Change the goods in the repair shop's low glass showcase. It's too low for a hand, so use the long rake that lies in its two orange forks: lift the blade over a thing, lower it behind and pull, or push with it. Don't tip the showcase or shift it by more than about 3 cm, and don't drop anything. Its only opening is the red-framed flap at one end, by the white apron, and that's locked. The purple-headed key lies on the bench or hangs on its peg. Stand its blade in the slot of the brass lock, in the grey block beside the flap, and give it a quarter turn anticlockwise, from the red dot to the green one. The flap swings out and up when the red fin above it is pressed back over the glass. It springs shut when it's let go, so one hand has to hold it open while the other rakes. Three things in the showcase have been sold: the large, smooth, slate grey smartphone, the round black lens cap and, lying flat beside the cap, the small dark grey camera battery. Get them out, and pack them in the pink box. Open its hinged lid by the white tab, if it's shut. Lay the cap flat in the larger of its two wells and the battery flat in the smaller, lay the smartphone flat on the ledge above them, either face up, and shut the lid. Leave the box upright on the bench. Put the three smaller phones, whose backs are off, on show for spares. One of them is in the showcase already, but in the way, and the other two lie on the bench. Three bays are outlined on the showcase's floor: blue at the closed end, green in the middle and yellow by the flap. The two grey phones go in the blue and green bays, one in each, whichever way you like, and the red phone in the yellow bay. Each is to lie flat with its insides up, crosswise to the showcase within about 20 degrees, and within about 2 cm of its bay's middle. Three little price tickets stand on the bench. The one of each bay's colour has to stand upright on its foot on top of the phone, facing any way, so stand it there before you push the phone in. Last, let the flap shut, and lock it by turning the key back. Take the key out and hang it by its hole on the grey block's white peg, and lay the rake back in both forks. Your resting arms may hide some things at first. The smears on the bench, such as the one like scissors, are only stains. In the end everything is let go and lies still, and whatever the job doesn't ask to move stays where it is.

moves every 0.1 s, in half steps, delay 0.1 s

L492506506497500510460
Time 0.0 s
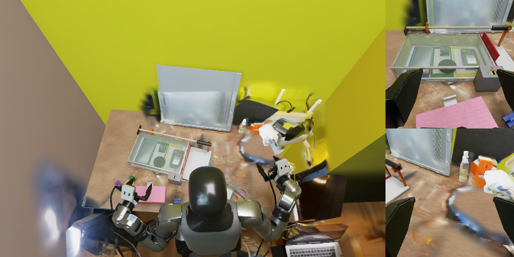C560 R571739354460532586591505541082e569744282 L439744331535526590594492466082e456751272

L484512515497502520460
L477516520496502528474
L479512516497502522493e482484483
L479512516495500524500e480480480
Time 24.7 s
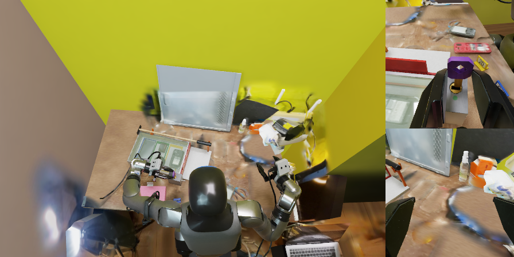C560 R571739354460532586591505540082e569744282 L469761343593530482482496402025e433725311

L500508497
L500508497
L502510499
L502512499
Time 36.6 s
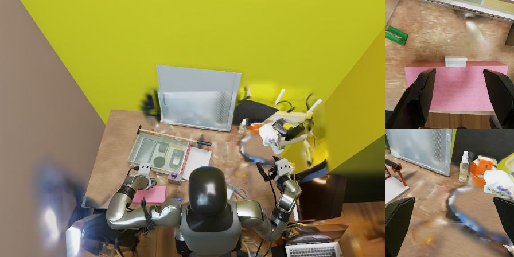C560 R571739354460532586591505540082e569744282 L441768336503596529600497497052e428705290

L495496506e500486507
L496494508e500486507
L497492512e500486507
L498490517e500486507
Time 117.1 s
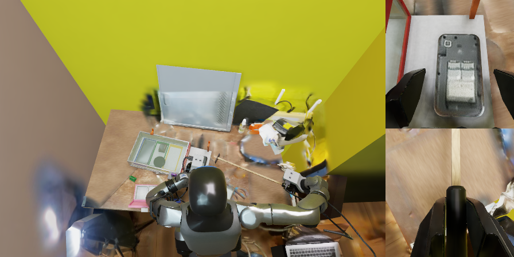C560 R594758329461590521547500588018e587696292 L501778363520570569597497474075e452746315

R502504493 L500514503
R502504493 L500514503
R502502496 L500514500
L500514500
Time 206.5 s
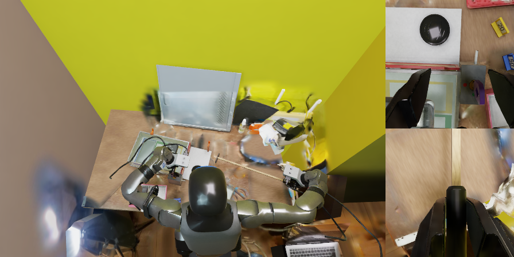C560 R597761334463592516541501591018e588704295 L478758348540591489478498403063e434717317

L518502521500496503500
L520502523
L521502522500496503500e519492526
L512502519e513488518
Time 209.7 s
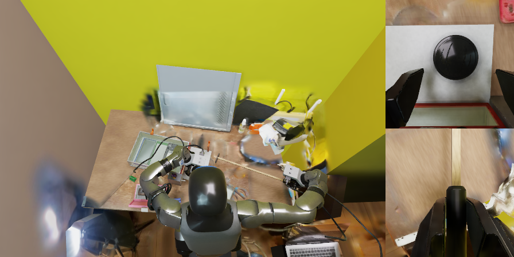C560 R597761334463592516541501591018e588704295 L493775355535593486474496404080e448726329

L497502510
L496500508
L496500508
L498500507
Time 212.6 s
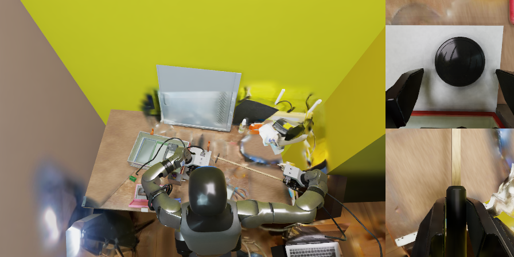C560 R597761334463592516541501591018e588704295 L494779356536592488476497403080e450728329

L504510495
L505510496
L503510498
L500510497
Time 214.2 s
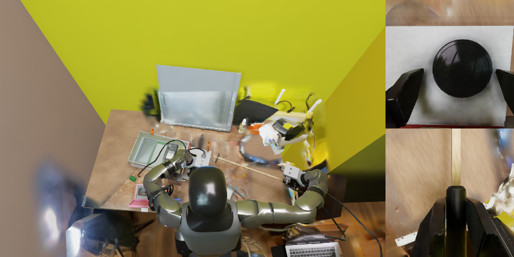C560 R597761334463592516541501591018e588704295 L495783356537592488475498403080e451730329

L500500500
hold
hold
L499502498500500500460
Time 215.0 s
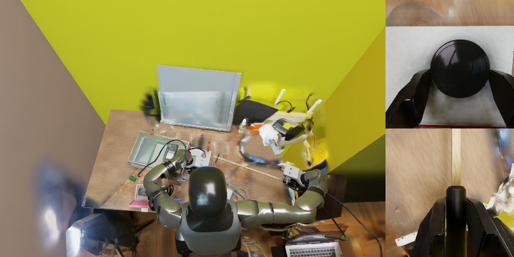C560 R597761334463592516541501591018e588704295 L496783356537592489475498403060e451730329

L499502498498500501460
hold
hold
hold
hold
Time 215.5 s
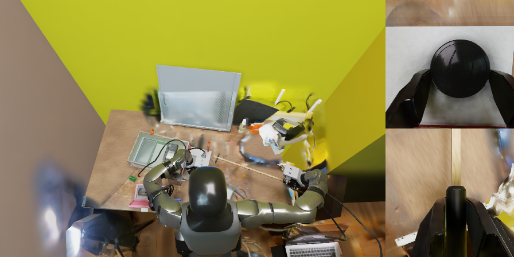C560 R597761334463592516541501591018e588704295 L496783357537592489475498403060e451730329

L498456497
L496412498
L498376494500498497490
L503370490
L492372486499496496490
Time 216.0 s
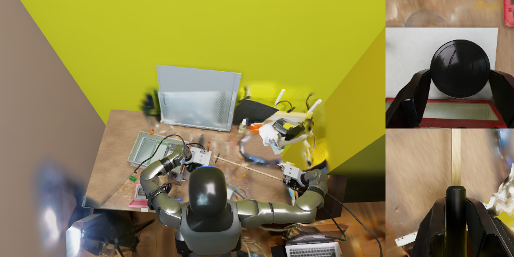C560 R597761334463592516541501591018e588704295 L494772357535593490476499403060e449724330

L488374484499494496490
L481418482498490494490
L478458481496490495490
L478484481496490495490
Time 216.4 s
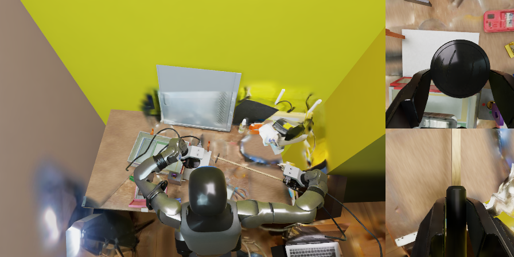C560 R597761334463592516541501591018e588704295 L490751355537592492481499402060e444714329

L477488482499490496490
L475488484501490494490
L476488485501488494490
L480488487502490496490
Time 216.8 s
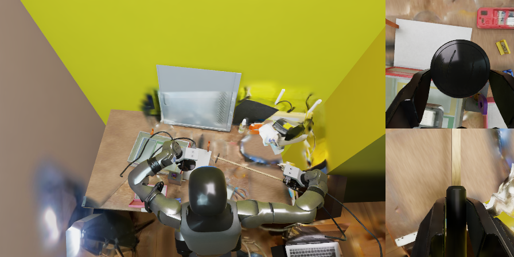C560 R597761334463592516541501591018e588704295 L485750352539592492488497401060e439713325

L480490487502488496490e478484474
L476492485500486497490e477484470
L475496484499486496490
L477498482498486494490
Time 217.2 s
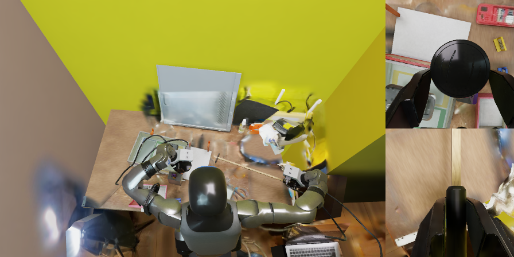C560 R597761334463592516541501591018e588704295 L481749349541591496497497400060e435711320

L476496485499486496490
L482494486500488497490
L480494487500486497490
L478496487500484497490
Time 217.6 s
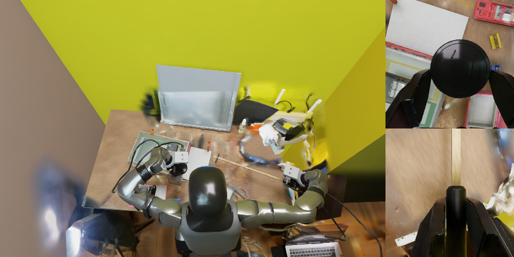C560 R597761334463592516541501591018e588704295 L476749346542591499506496400060e432710314

L475496484500482497490
L475494484500482497490
L479494486500484497490
L480494487502482496490
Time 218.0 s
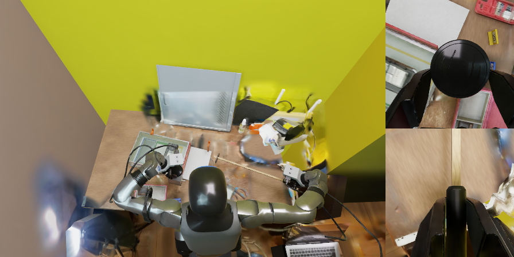C560 R597761334463592516541501591018e588704295 L471749343542591503517495402060e429708307

L480496487502480496490
L478496484500480497490
L481494484499480496490
L488494491500488497490
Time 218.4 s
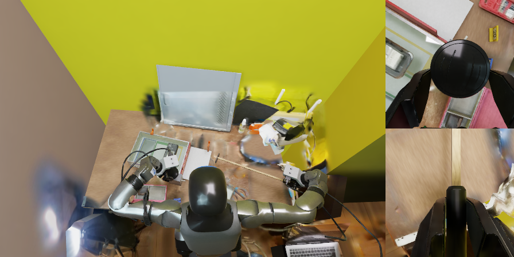C560 R597761334463592516541501591018e588704295 L466749340542591508530494405060e428703301

L490498493502486496490
L484504489502482499490
L475508484499476498490
L484508482498480497490
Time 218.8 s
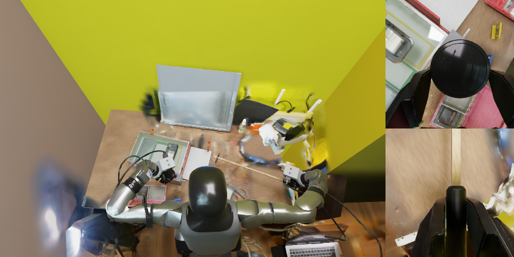C560 R597761334463592516541501591018e588704295 L463749338540591513540495408060e429697295

L484514485499480496490
L485520486499482498490
L482526486499480498490
L484528485497480500490
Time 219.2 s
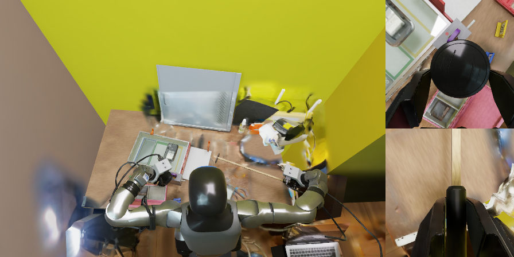C560 R597761334463592516541501591018e588704295 L460751336539590518550496414060e431692290

L482524486497480500490
L485524486497482500490
L482526486498482501490
L484530485498482501490
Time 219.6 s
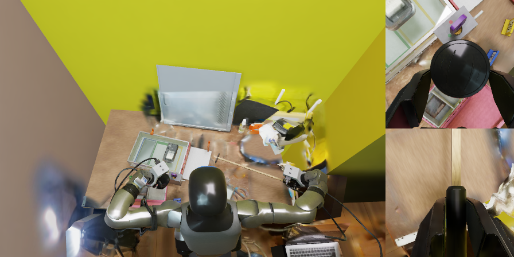C560 R597761334463592516541501591018e588704295 L457755334536591522559496419060e432690289

L482532486498482501490
L482530486497482500490
L483524488497484500490
L483524488498484501490e496508495
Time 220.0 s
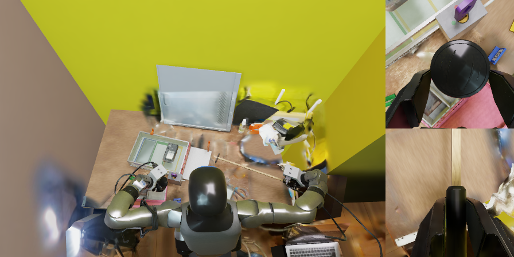C560 R597761334463592516541501591018e588704295 L455760332534591525566496425060e432690288

L480528487497482502490e496510495
L480532483495482504490
L479534476492482503490
L482528483497484502490
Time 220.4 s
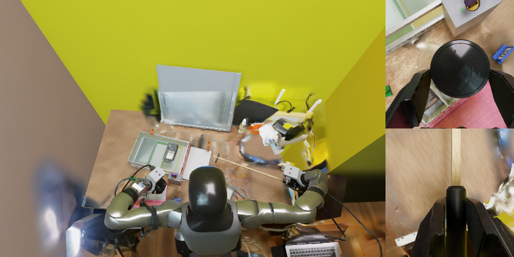C560 R597761334463592516541501591018e588704295 L452764331530591527573497432060e432691288

L486524488498486501490
L487520490498488501490
L487518490498488501490
L487518490497488500490
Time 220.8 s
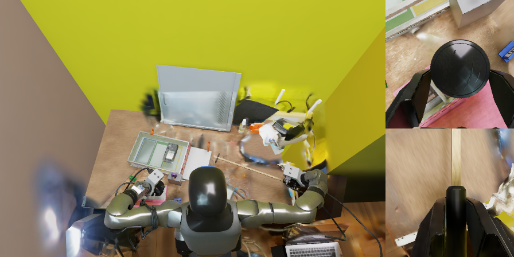C560 R597761334463592516541501591018e588704295 L450767329527592529577498437060e431692288

L489518488497488500490
L489516488497490500490
L490516490497490500490
L490514490498492501490
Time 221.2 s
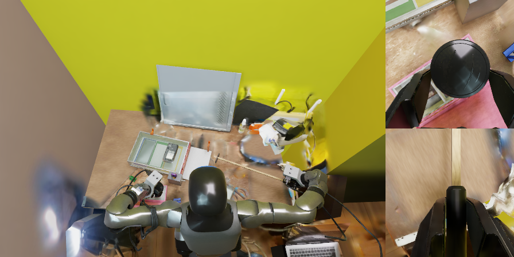C560 R597761334463592516541501591018e588704295 L449770329525592531580498441060e431692289

L490514490498492501490
L492512489498492501490
L490512490496492501490
L492512489496492501490
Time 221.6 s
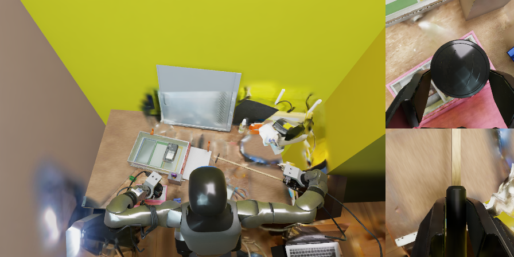C560 R597761334463592516541501591018e588704295 L448771328524592532582498443060e431693289

L492512489496492501490
L490512487496492501490
L492512489497494500490
L492512489498492501490
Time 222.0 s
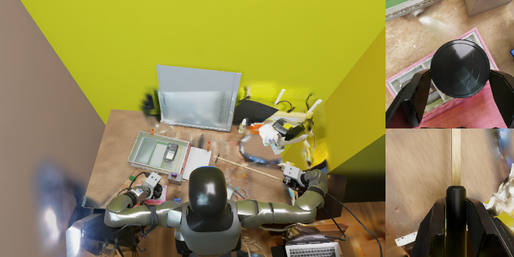C560 R597761334463592516541501591018e588704295 L447773328523592532584498446060e430694290

L492514489498492501490
L492512489498494501490
L493510490
L494506492
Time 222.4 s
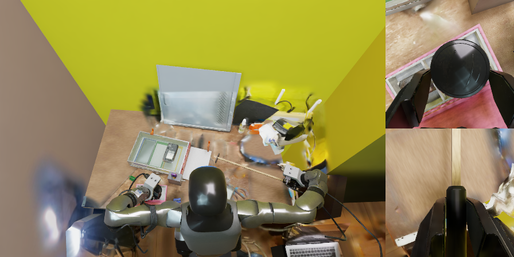C560 R597761334463592516541501591018e588704295 L447774327522592533586498448060e430694290

L494506492
L496504491
L496504491
L496504491
L496504491
L496504491
L496504491
L496504491
L496502495
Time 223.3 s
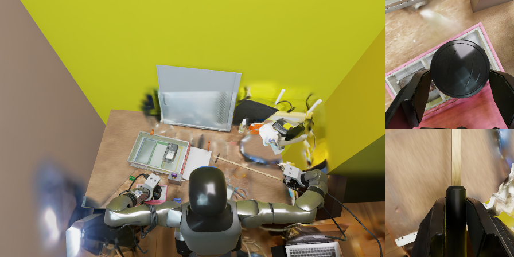C560 R597761334463592516541501591018e588704295 L446775327521592533586498449060e430694290

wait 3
L500504497
L500508497
L502510496
L503508498500502500490
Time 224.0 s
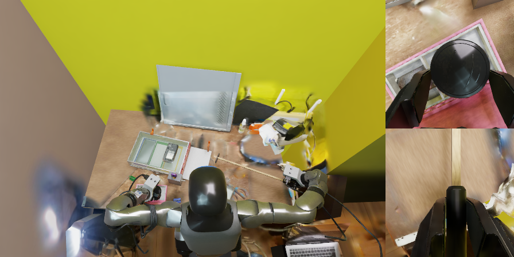C560 R597761334463592516541501591018e588704295 L446776326521592532586498450060e430695290

L502508499
L502510499
L502512499500504500490
L503510498
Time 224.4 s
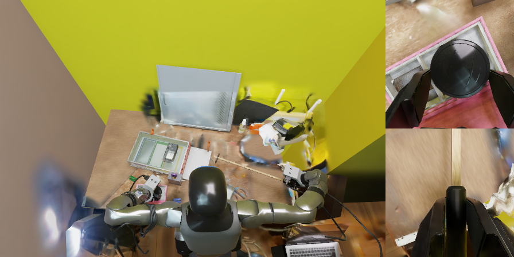C560 R597761334463592516541501591018e588704295 L447777326521592532586498449060e430696291

L502506499
hold
hold
hold
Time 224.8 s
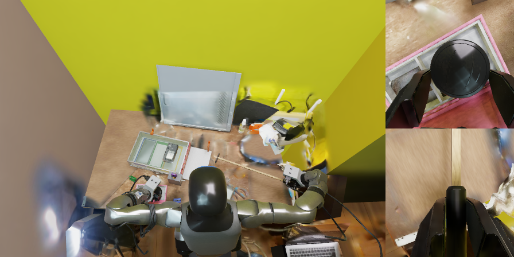C560 R597761334463592516541501591018e588704295 L447778326522592532585498448060e429697291

L502502503
L501502504
L501500504
L499498506
L501498504
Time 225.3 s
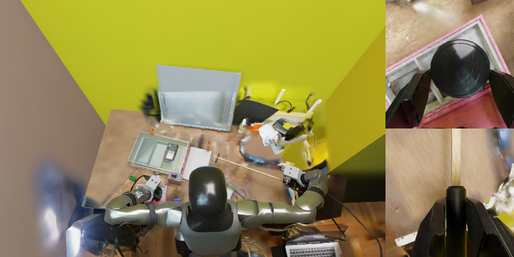C560 R597761334463592516541501591018e588704295 L447778326522592532585498448060e429697292

hold
hold
L501502502499500498490
L503506500
L502508499
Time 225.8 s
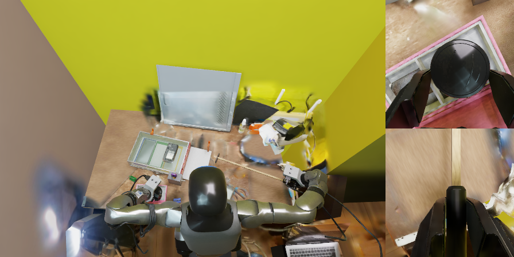C560 R597761334463592516541501591018e588704295 L447779326522592531585498447060e429697292

L502508499
L500510497
L499510498
L499510498
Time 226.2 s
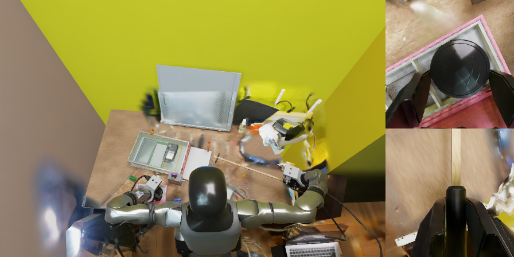C560 R597761334463592516541501591018e588704295 L447780326522592531585497448060e429698293

L499510498
L499510498
L499510498
L499508498
